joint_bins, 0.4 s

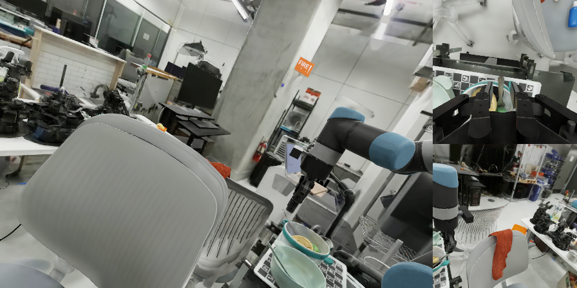R joints -211 -106 139 -123 -90 -39, 339 -47 304, 1 0 -100, 15 -99 0, 26. Camera 305 605 520, 46 -85 -24, -75 -52 41

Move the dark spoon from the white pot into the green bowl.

128 133 132 119 128 129 69
